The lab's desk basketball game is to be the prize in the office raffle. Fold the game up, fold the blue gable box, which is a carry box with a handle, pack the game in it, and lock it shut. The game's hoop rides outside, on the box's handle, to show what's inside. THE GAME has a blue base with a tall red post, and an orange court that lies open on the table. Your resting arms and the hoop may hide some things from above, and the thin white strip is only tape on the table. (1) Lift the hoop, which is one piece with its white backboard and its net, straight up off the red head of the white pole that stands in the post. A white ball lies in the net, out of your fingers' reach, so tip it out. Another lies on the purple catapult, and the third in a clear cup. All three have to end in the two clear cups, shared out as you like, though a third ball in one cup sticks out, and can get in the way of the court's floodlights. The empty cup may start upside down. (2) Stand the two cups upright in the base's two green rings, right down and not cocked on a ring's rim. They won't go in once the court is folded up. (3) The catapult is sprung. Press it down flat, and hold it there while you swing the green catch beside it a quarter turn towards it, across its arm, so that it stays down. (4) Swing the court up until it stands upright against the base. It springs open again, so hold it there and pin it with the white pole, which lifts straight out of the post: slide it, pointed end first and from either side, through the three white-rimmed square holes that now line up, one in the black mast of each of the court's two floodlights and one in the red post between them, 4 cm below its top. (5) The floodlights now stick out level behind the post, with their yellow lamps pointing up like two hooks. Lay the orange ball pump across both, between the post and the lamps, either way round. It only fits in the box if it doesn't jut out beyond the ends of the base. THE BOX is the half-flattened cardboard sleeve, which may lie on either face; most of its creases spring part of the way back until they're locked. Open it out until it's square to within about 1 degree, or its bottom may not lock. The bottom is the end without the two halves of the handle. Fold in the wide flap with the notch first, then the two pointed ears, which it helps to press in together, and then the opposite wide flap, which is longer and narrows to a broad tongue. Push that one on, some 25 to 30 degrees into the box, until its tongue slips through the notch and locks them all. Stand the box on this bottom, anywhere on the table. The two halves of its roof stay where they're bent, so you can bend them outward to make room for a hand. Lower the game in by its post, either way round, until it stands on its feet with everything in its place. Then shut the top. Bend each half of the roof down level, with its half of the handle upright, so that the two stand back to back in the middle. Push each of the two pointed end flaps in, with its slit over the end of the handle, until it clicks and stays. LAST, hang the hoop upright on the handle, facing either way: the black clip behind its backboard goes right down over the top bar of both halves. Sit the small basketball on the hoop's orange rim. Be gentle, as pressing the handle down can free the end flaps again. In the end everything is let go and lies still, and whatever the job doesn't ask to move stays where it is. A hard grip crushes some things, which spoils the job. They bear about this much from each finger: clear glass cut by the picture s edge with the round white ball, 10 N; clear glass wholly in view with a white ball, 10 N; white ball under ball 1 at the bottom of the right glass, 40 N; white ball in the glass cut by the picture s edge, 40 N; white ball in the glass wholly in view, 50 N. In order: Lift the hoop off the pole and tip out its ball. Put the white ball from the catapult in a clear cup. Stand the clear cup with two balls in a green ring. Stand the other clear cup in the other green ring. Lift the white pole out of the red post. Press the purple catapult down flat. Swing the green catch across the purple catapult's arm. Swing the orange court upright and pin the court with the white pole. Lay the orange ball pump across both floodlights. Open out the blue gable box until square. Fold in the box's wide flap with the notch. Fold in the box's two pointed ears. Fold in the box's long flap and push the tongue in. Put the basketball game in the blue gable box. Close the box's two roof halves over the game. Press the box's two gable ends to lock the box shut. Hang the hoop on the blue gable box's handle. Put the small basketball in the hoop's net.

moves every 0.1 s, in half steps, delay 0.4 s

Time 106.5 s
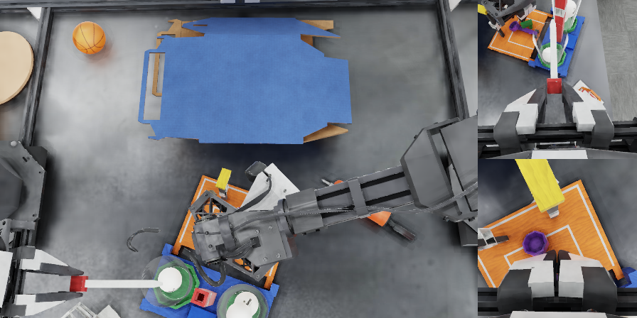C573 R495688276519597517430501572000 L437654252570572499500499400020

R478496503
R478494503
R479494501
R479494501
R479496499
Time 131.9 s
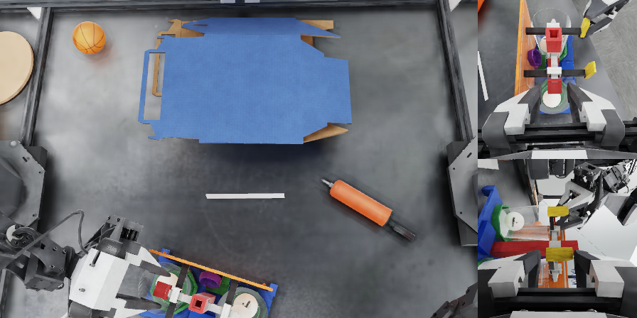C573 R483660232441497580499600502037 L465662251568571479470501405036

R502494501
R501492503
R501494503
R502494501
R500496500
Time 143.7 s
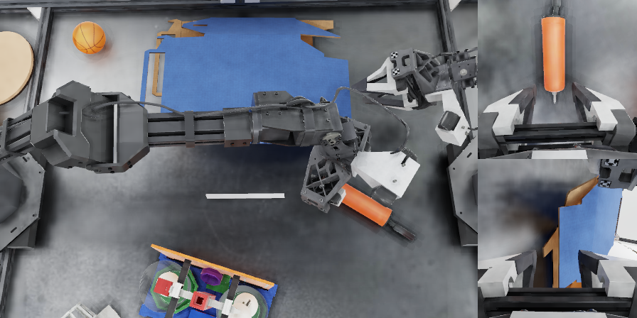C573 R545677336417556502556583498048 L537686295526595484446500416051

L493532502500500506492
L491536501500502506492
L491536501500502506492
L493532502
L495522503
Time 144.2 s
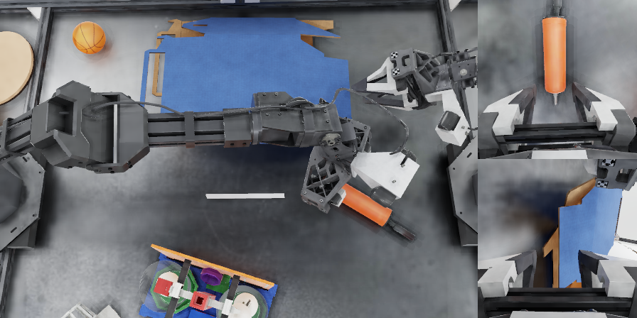C573 R545677336417556502556583498048 L538687295527595484446501416050

L497514501
L498506499
hold
L500500500500500500492
L500498500500498500492
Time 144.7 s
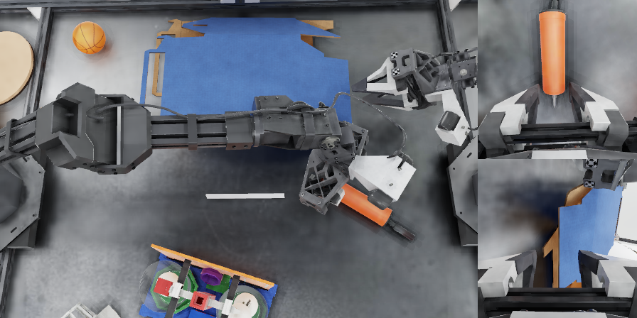C573 R545677336417556502556583498048 L537691295525596484445500416041

L499500502500498500492
hold
hold
hold
hold
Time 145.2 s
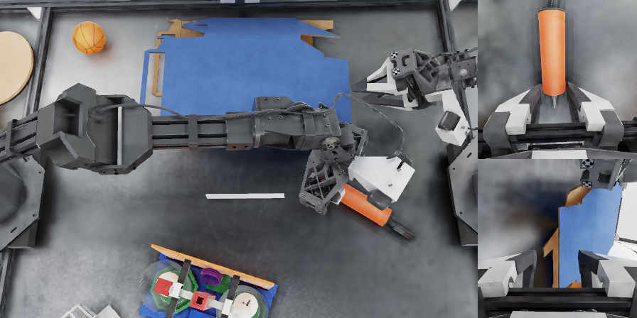C573 R545677336417556502556583498048 L537691295524596484445500416033

L500498500500500500492
L500498500500500500492
L500498500500500500492
hold
hold
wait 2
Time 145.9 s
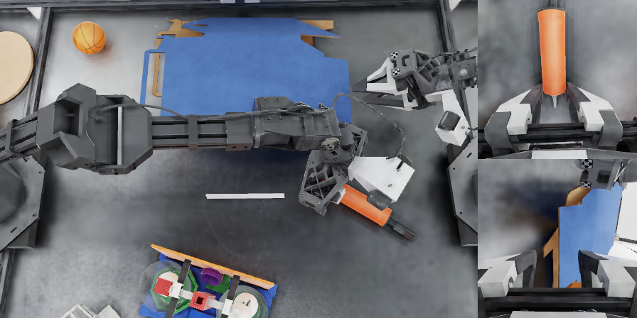C573 R545677336417556502556583498048 L537691295524596484445500416032

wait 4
L496460501
L492422498
L488390498
L490366497501500492490
L477366488501502490490
L460376481501500492490
L445402469
L440422459
L438438459
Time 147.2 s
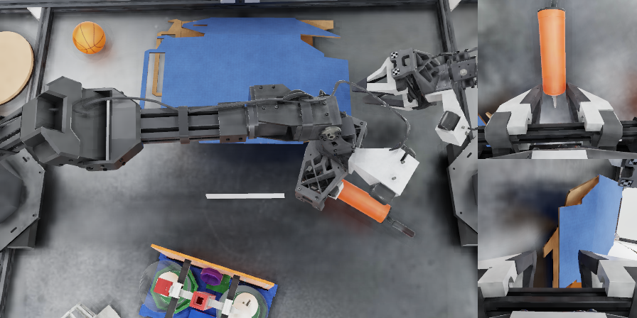C573 R545677336417556502556583498048 L532676295522596484446498416032

L437444460
L435446462
L435446462
L459462472
L459462472
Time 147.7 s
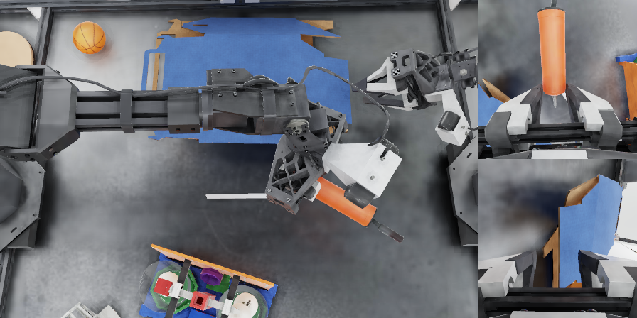C573 R545677336417556502556583498048 L519662289523596484446499416032

L449464471
L438454465
L457468469
L457470471
L449470471
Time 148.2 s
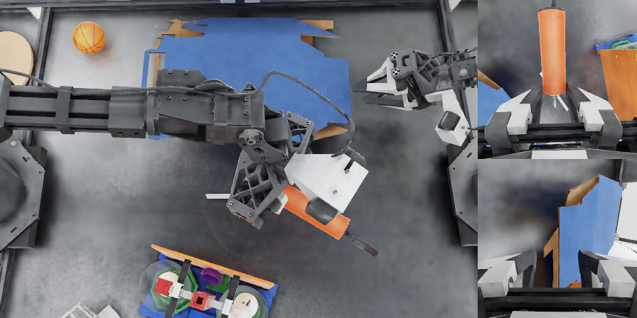C573 R545677336417556502556583498048 L508655284523596484446499416032

L438460465
L433464455499500497490
L433470448498498499490
L437476450500496500490
L440484447500494500490
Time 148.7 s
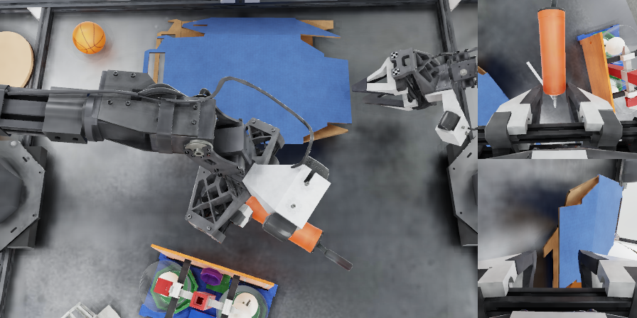C573 R545677336417556502556583498048 L497647278524596484447499415032

L441490443502492501490
L445494442500490500490
L447498436501488498490
L450504435501486498490
L449506431502486501490
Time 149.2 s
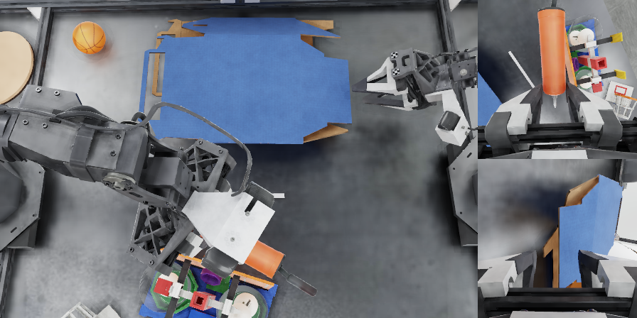C573 R545677336417556502556583498048 L482641268525596485451499413032

L469506454502492501490
L471510459502494501490
L470514463502490501490
L468514456502492501490
L472512457502494501490
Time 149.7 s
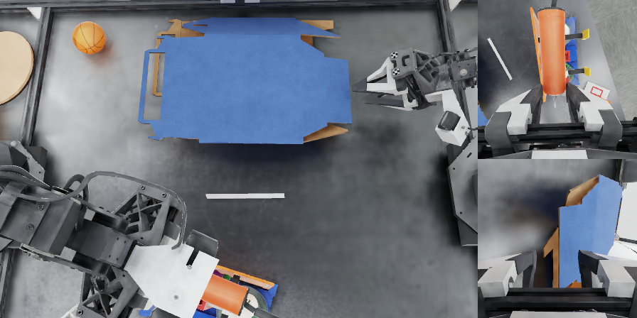C573 R545677336417556502556583498048 L470639255527595487462499408032

L485512474
L494520487
L498528493
L498530493
L499528491
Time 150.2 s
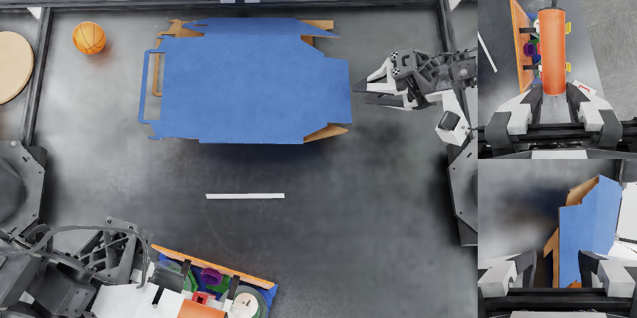C573 R545677336417556502556583498048 L464640247528595489469499405032

L500526494
L501526492502500501490
L501528492
L500526494
L502520494
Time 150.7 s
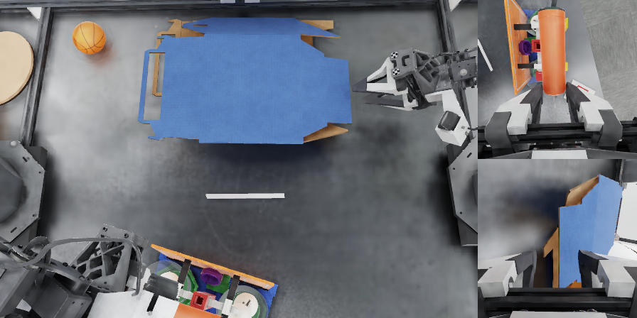C573 R545677336417556502556583498048 L462643245528595490470499405032

L501516496
L503516497
L502514494
L503514497
L501514496
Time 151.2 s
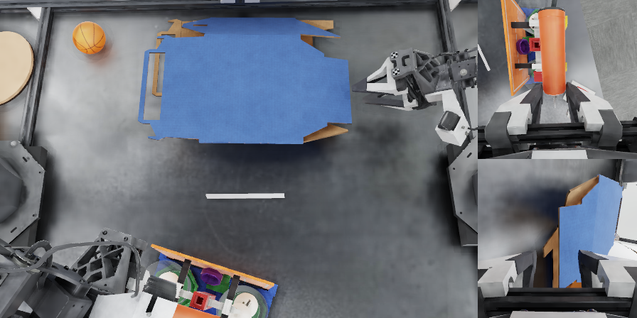C573 R545677336417556502556583498048 L462645245529595490471499404032

L503512499
L501506498
L501504498
hold
hold
hold
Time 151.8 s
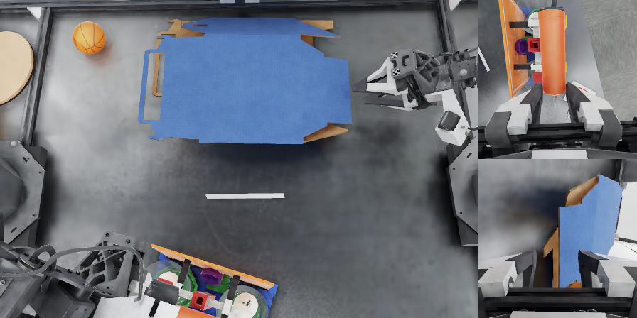C573 R545677336417556502556583498048 L462647245528595491470499405032

hold
L502500501
L502502501501500503490
L504502499
L506502500501502503490
L506508500
L506514500
L506520500
L501528503
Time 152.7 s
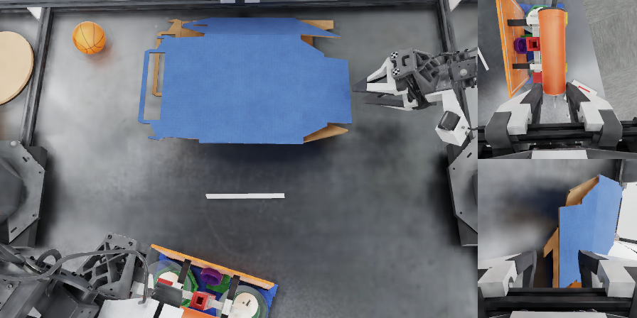C573 R545677336417556502556583498048 L462648245526596492470500405032

L501524504
L501520504
L500520506
L498522506
L498520506
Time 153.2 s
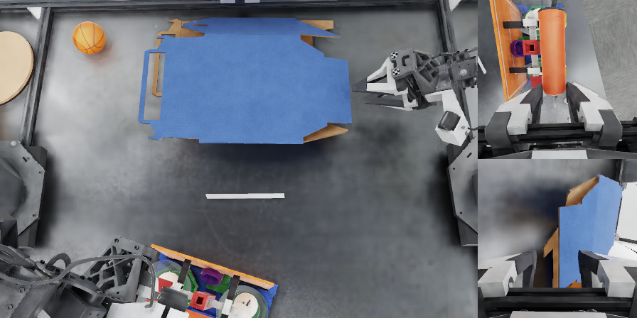C573 R545677336417556502556583498048 L463651244527596491469500405032

L500520506
L500516506
L500510506
L500508506499498502514
L500504506
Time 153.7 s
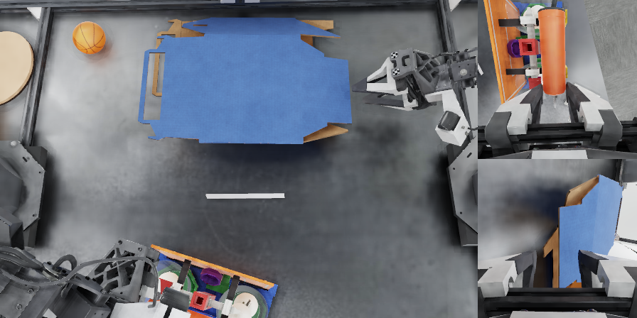C573 R545677336417556502556583498048 L463655244527596491468500405032

L500504506499498502496
L500506506501498503488
L498504506501500503493
hold
hold
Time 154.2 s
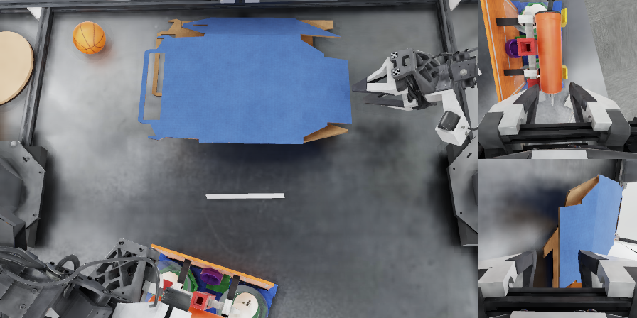C573 R545677336417556502556583498048 L463656244527596491469499405042

hold
L500500500500500500510
L500500500500500500510
L500500500500500500506
hold
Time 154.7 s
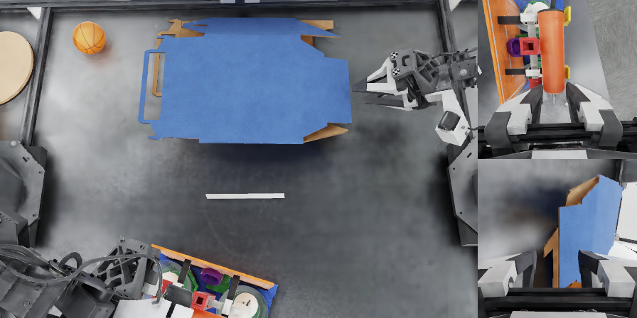C573 R545677336417556502556583498048 L463656244526596491469499405033

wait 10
L495470503
L489442503
L488418511
L486406517496500492500
L483426539496502492500
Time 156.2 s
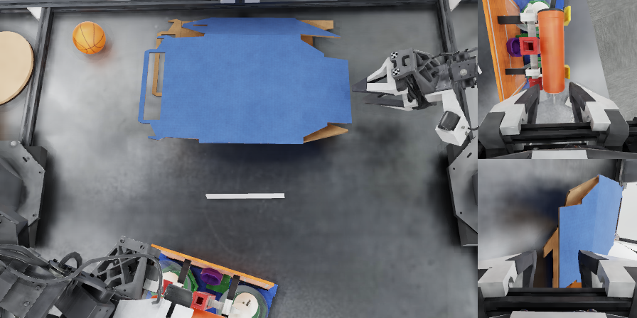C573 R545677336417556502556583498048 L463657245525596492469500405042

L480444561497500495500
L481462563
L477480570
L474486573
L472490579
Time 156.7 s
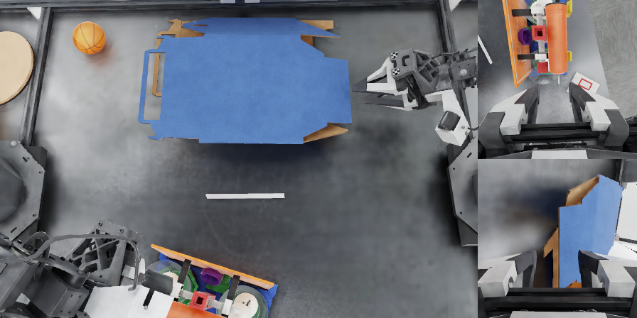C573 R545677336417556502556583498048 L459645249524597492468500405042

L479492556
L479492556
L475494563
L473494577
L479494558
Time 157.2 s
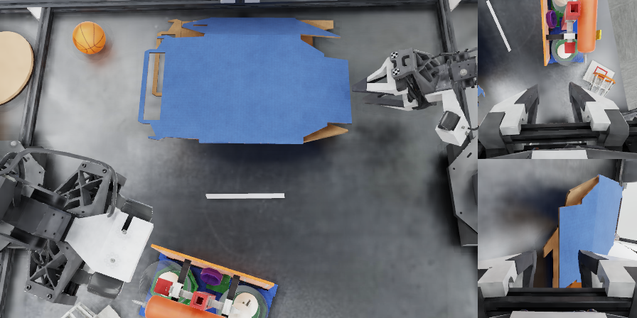C573 R545677336417556502556583498048 L454641267525596492470500405042

L479496556
L476496560
L473496575
L479496558
L481500557499496497500
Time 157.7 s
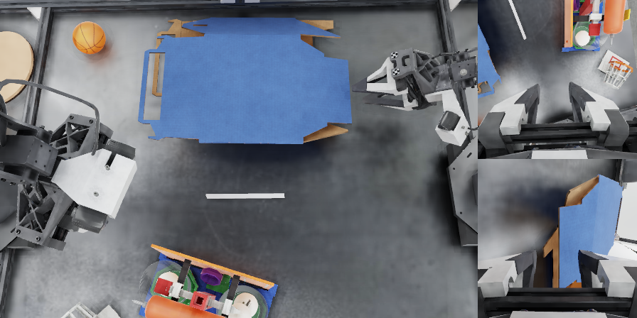C573 R545677336417556502556583498048 L449641280525596491468500405042

L482504561495498496500
L479502575495496496500
L482508580489492494500
L487510578486490491500
L490512570484490491500
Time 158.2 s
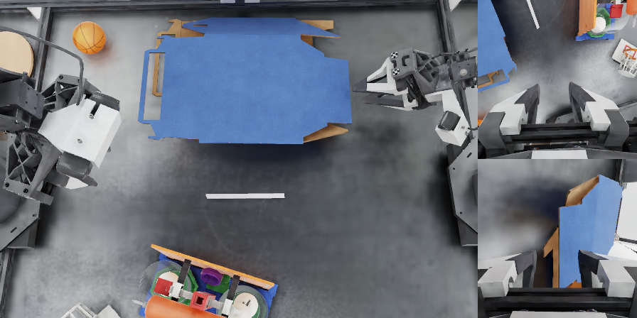C573 R545677336417556502556583498048 L445640293526596491469500405042

L496518570481488487500
L500524571477486486500
L503524566479486487500
L505524567479486480495
L509526568481488475500
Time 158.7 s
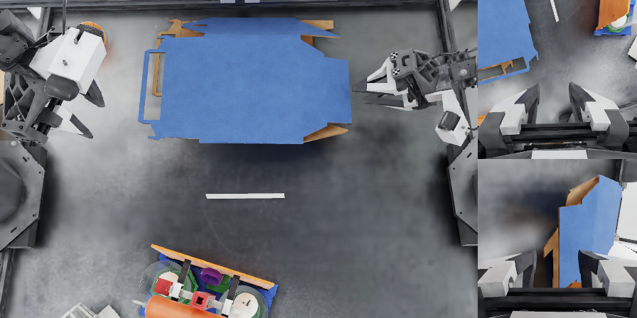C573 R545677336417556502556583498048 L441642312533593485473494404042

L507522563483486475500
L506522565486486472500
L507524568487488468500
L507520561490488473500
L506520565492486472500
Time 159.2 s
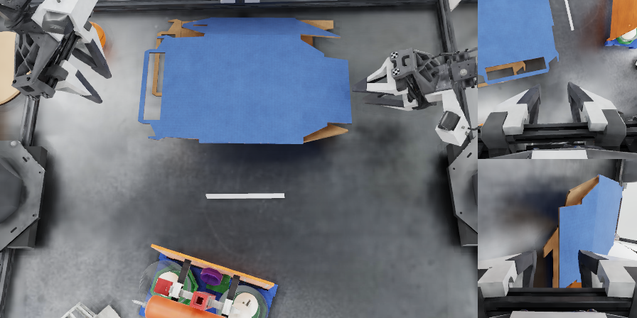C573 R545677336417556502556583498048 L441647328548585478481485403038

L510520566496486467500
L507520561497486472500
L506520565501486471495
L509520570504486468495
L507518563503486472500
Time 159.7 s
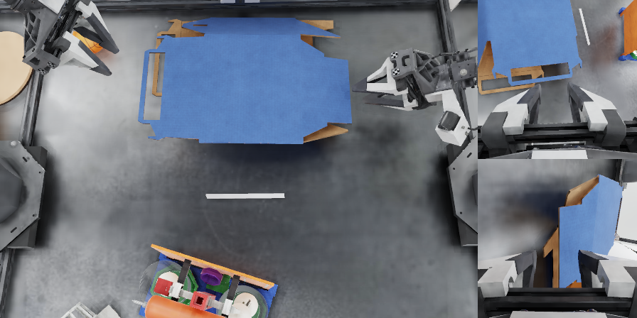C573 R545677336417556502556583498048 L442652341567571478484485402038

L504522564506484475500
L507528568511486474500
L505522554509488480500
L505534542506488483500
L510548535506490487500
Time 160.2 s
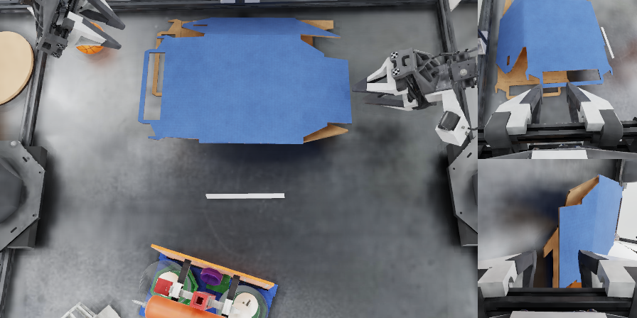C573 R545677336417556502556583498048 L442656355580559487490491401033

L513566523503494490500
L513574511500496494500
L514580502
L517578499
L528566492
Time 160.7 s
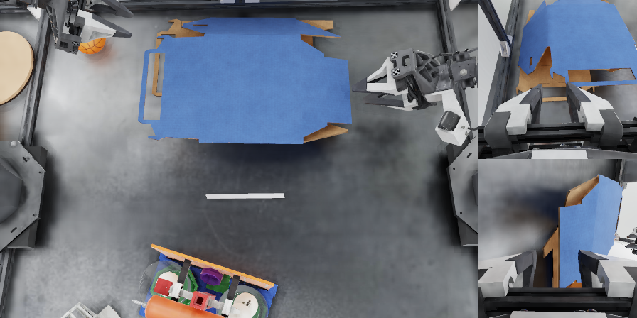C573 R545677336417556502556583498048 L444667366587549498497501400033

L533552488
L528530486
L530520487
L529516488
L529514488
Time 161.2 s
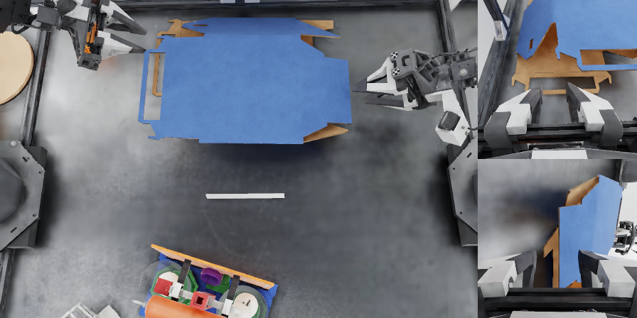C573 R545677336417556502556583498048 L447683367588548499498501400033

L529508488499502497511
L527506490499502497511
L519502494499500497507
L520498498501500498514
L520498498501500498514
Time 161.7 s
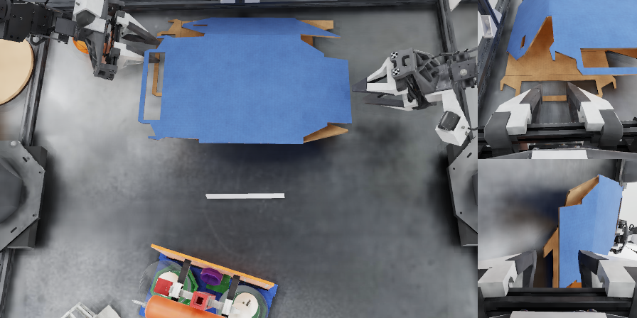C573 R545677336417556502556583498048 L452687365588548499499500400035

L518496495501502496508
L520494496501502496514
L520496496503502497514
L520496498501502496508
L515494499
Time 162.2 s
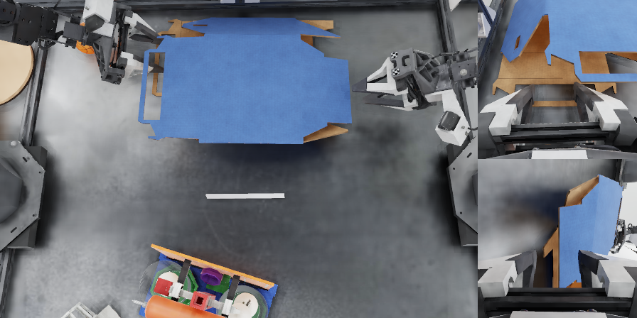C573 R545677336417556502556583498048 L454689363587549498499499400056

L510492501
L508490501
L508490501
L506492500
L504494501
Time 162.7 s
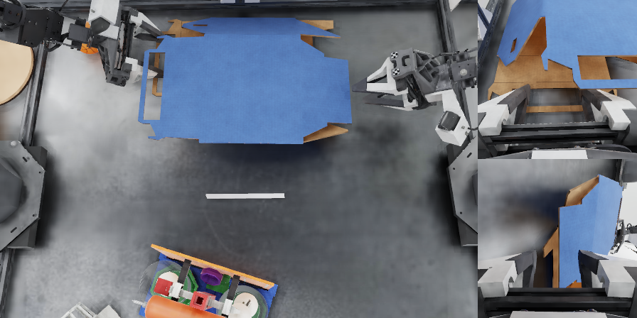C573 R545677336417556502556583498048 L457690363587549498498499400070

L502496501
hold
hold
hold
R486502498 L511504499
R473502498 L521508501
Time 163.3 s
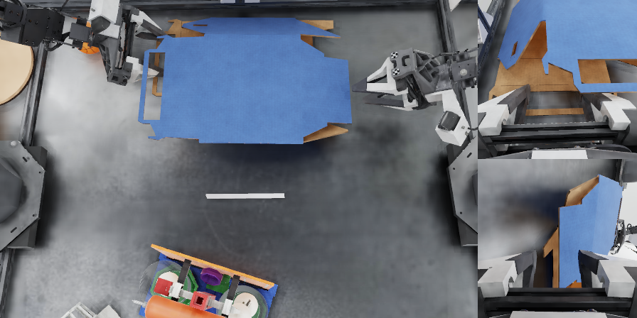C573 R545677336417556502556583498048 L457689363588547498498499400070

R464506494 L527512501
R459506497 L527514502
R458504501 L518516504
R458504501499500502500 L510518503
R470500503 L503518503
R480498504 L499520502
R488490504502498501495 L497516501
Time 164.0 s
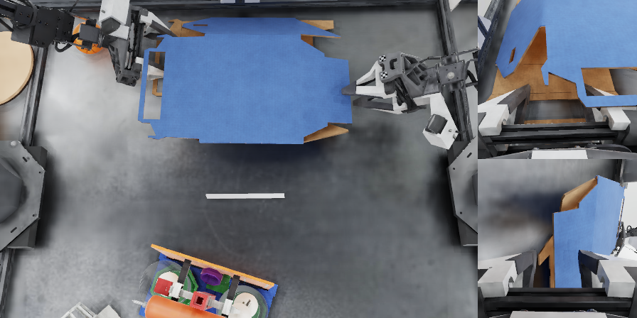C573 R540679335417556502556583497048 L462690363588547497497500400070

R492484504502498501495 L498510499
R492476504502498501488 L497510501
R492470504502498501490 L497508501
R492468504504498501485 L497508501
R492466504504498501490 L496510499
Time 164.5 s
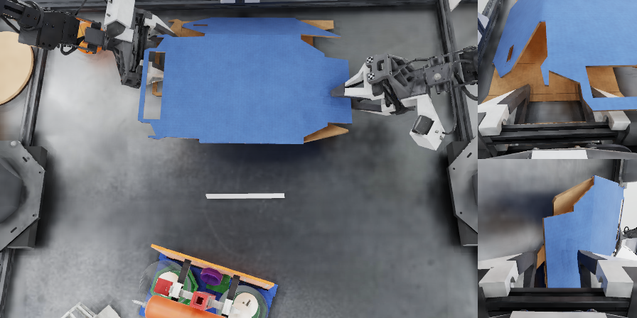C573 R536679334417556501556583496045 L463692363588547498498500400070

R489466503503498503486 L498508499
R486466504505498504491 L498508499
R485466506504498506487 L496508499
R484468505503498505492 L496508499
R486472504 L496508499
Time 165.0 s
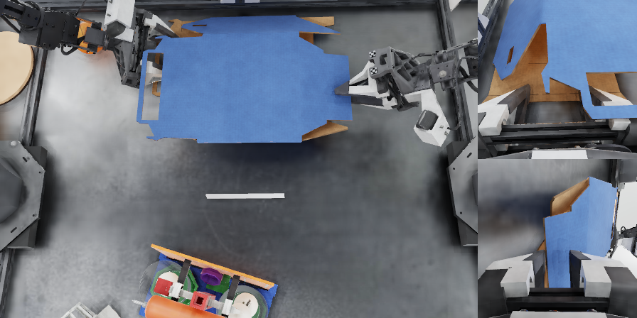C573 R536674334417556501556583496022 L463692363589546498498499400070

R485474506503500505487 L496508499
R486474504503500505488 L496508499
R486476504503500503489 L496508499
R486480504501500503490 L496508499
R486484504501500503490 L496506499
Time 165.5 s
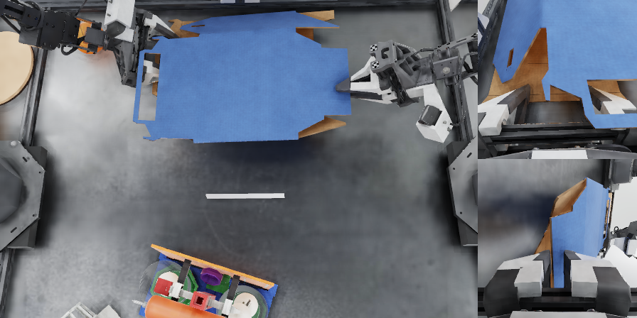C573 R535670334416555501555584496012 L463692363589546498498499400070

R490490505 L496508499
R488490504 L496508499
R488490504 L496508499
R490490505 L496508499
R490492505 L496508501
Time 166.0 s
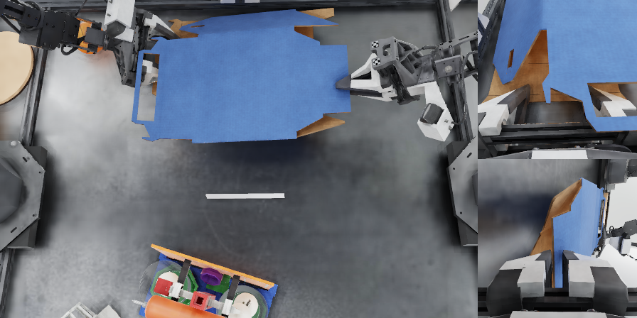C573 R534668334416554501554584497010 L463692363589546498498499400070

R490490505 L496506499
R490492505 L498506499
R490492505 L496508499
R490492505 L496508499
R489492503 L496506499
R490492505 L496508499
R490492505 L498506499
R490492505 L496506499
R492490504 L498506499
R495490503 L498506499
R497488503 L498506499
R499490502 L496506499
R501490504 L496508499
R503492503500500500494 L496506499
R503494505 L497508497
R503494505 L496508499
R502492507 L496506499
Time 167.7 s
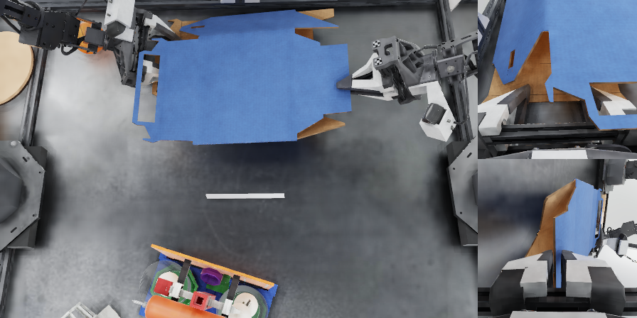C573 R534666334415553501553585498003 L463692363589546498498499400070

R500492506 L496506501
R500494506 L494508498
R500494506 L494508498
R500494506 L494508500
R500494506 L494508498
